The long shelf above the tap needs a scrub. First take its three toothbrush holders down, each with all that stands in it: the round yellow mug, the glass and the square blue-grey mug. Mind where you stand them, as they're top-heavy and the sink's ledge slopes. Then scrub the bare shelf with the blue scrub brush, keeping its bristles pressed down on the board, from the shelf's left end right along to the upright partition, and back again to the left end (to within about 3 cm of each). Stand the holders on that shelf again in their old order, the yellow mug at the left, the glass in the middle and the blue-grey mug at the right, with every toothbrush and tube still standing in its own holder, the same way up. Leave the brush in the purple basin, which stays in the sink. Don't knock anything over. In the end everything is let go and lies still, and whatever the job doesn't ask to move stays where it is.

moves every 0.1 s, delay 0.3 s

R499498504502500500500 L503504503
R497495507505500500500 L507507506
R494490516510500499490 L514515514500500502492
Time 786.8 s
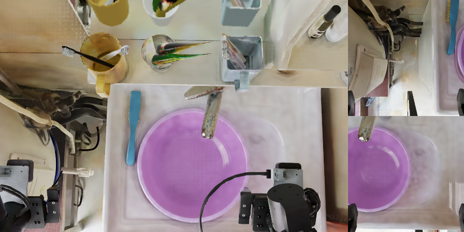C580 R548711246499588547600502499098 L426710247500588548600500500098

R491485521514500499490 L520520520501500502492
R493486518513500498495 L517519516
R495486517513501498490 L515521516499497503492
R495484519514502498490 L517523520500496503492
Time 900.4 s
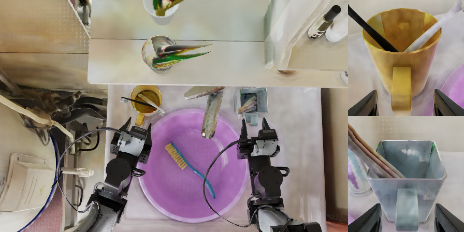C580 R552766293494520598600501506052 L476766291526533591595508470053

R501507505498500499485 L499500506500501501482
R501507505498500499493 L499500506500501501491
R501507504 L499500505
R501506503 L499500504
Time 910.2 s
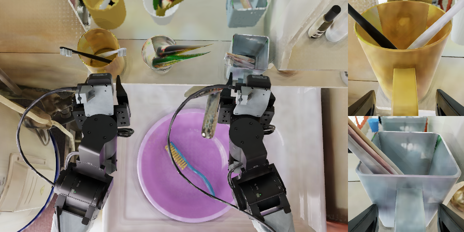C580 R536699305509532594600497491058 L463699302493539592600501507057

R496466463505501502500 L501470464504499498500
R498462464507502502500 L499471465505498498500
R499470467505503502500 L497481469503497498500
R499478469503502502500 L498487471501497499500
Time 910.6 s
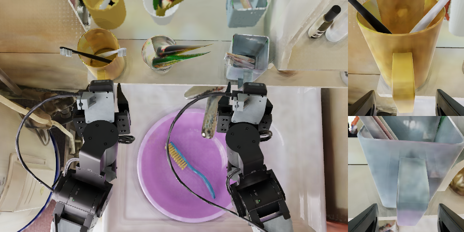C580 R535703300509538592600494492058 L463699298493543590600503506057

R499479473504502502500 L498489474501497498500
R501479476504502503500 L497489478502497498500
R500481478504502503500 L497489480502497498500
R501483484504502503500 L497492485501497498500
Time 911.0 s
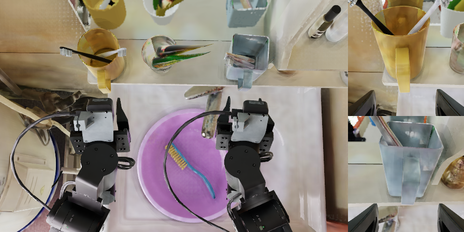C580 R534696291509535593600494493058 L464691288494540591600503505057

R501484485504502502500 L497493486501497498500
R501485484503502502500 L497492487502497498500
R500485483504502502500 L497489485503498498500
R501483482504502502500 L497488483503498498500
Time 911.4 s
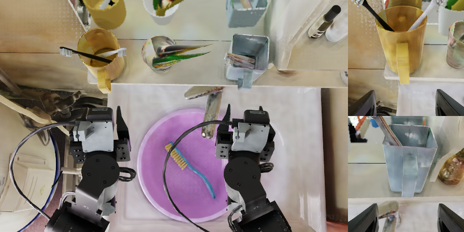C580 R533693287509535593600495492058 L464690284494541591600503505057

R502483483504502502500 L496489483502498498500
R502484486504502503500 L497492487502497498500
R502485488504502503500 L497494491502497498500
R502486490504502503500 L497494492502498498500
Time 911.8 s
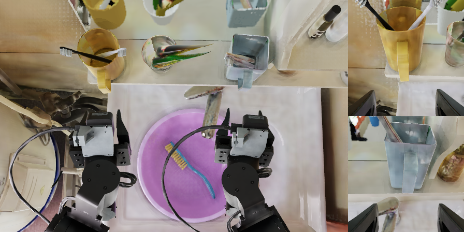C580 R533693285509535593600494492058 L465688283494540591600503505057

R502487490504501502500 L496494493502498498500
R502487490503501502500 L497494493502498498500
R501486491504501502500 L497494493502498498500
R501487493503501502500 L497495493502498498500
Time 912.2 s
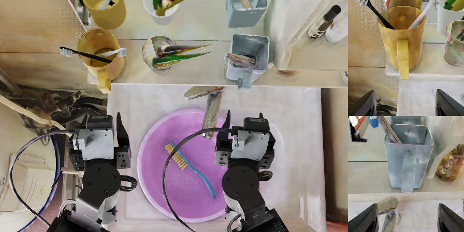C580 R533692283510535593600495492058 L465688281494540591600503506057

R501491496503501502500 L498498496
R501495499 L499501499
R500497500 L500503501
R499498500 L501502501
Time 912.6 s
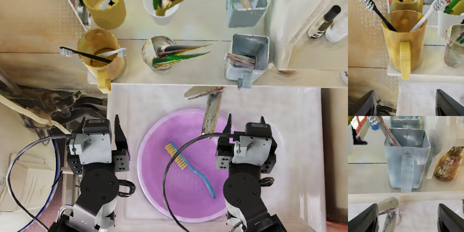C580 R533690281510533594600496491058 L464686280493539592600502507057

R499498500
R499498500
hold
hold
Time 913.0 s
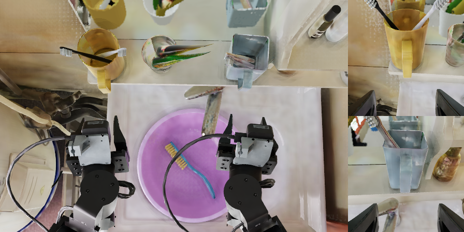C580 R534690281510532594599497490058 L464686279492539592600501508057

hold
hold
hold
hold
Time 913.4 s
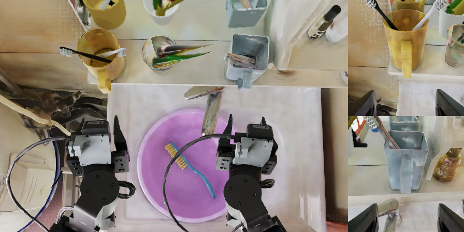C580 R534689281510532594599497490058 L464686279492538592600501508057

hold
hold
hold
hold
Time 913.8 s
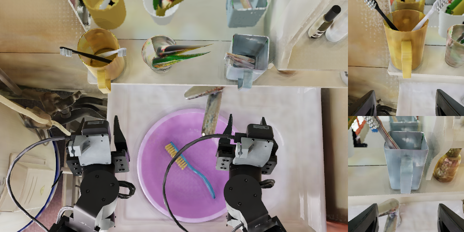C580 R534689281510532594599497490058 L464686279492538592600501508057

hold
hold
hold
hold
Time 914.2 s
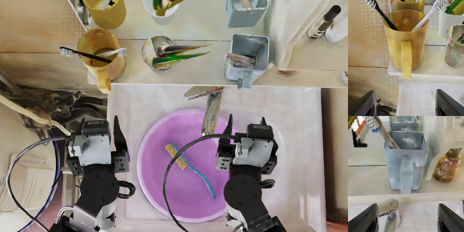C580 R534689281510532594600497490058 L464686279492538592600501508057

done
